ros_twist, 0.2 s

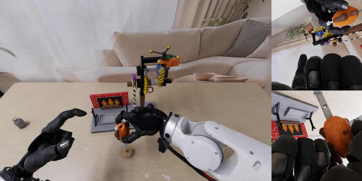R 391 35 192, -28 80 -54, -94 -34 -2, 40, tips -20 -121 204, 1 -176 207, -4 -123 119, -5 -129 104, 21 -117 97. L 320 122 315, 7 -90 43, 98 -1 -18, 67, tips -42 116 206, -17 195 203, -4 127 108, 4 136 94, 15 128 80. Camera 161 -10 622, 70 1 -72, 0 -100 -1

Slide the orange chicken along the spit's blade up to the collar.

right_twist: {linear: {x: -0.001, y: -0.003, z: 0.008}, angular: {x: 0.00, y: 0.00, z: 0.00}}
right_gripper: {position: 0.000}
right_thumb: {thumb_x: 0.000, thumb_y: 0.000, thumb_z: 0.000}
right_index: {index_x: 0.000, index_y: 0.000, index_z: 0.000}
right_middle: {middle_x: 0.000, middle_y: 0.000, middle_z: 0.000}
right_ring: {ring_x: 0.000, ring_y: 0.000, ring_z: 0.000}
right_little: {little_x: 0.000, little_y: 0.000, little_z: 0.000}
left_twist: {linear: {x: 0.000, y: 0.000, z: 0.000}, angular: {x: 0.00, y: 0.00, z: 0.00}}
left_gripper: {position: 0.070}
left_thumb: {thumb_x: 0.000, thumb_y: 0.000, thumb_z: 0.000}
left_index: {index_x: 0.000, index_y: 0.000, index_z: 0.000}
left_middle: {middle_x: 0.000, middle_y: 0.000, middle_z: 0.000}
left_ring: {ring_x: 0.000, ring_y: 0.000, ring_z: 0.000}
left_little: {little_x: 0.000, little_y: 0.000, little_z: 0.000}
